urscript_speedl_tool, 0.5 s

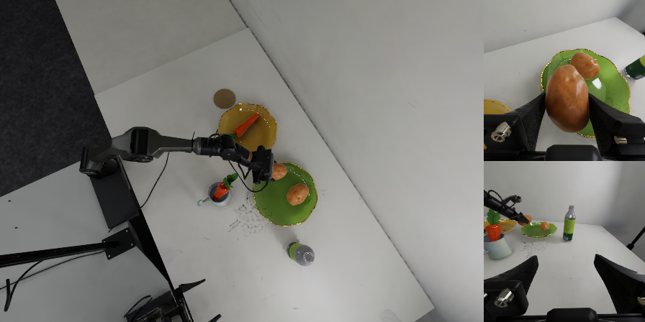R -100 790 -214, 87 24 44, 47 -11 -87, 100. L 111 866 197, 72 67 -20, -14 -13 -98, 63. Camera 955, 0 96 26, 100 0 0

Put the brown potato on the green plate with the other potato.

speedl(in_tool([0.000, 0.000, 0.000, 0.00, 0.00, 0.00]), a=5) # right
rq_move(0) # right
speedl(in_tool([-0.024, 0.040, 0.058, -0.18, 0.05, 0.23]), a=5) # left
rq_move(199) # left
